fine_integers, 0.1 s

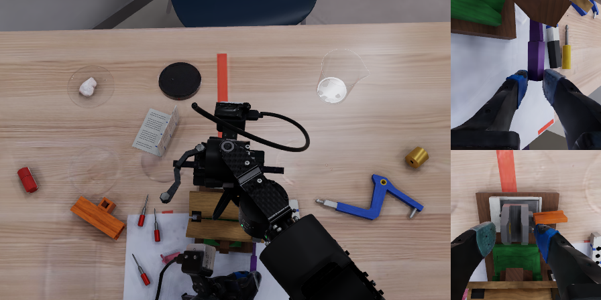R 355 -11 66, 25 -3 -97, -10 -99 1, 37. L 182 -43 40, 48 -66 -57, -13 -70 70, 14. Camera 125 2 814, 33 -1 -94, -3 -100 0
35530,-1142,6599,30932,-1533,3916,3692,18159,-4315,4030,22556,943,6567,1399

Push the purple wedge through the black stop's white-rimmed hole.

35544,-1163,6622,30932,-1533,3916,3790,18767,-4421,4016,22556,922,6594,0
